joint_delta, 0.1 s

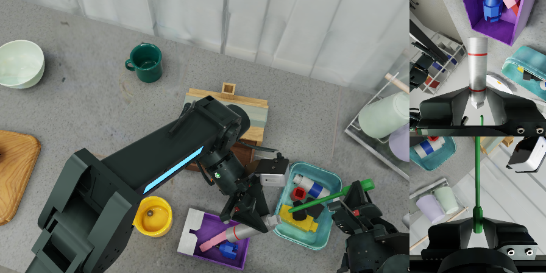R joints 11 76 28 30 8 45, 391 -199 260, 93 5 -37, 21 74 64, 16. L joints -27 149 118 -73 61 69, 332 -81 145, -52 -73 -44, 79 -20 -58, 28. Camera 210 0 780, 38 9 -92, 24 -97 0

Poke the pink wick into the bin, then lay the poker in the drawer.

R553570561440570572484 L541380312661502465472
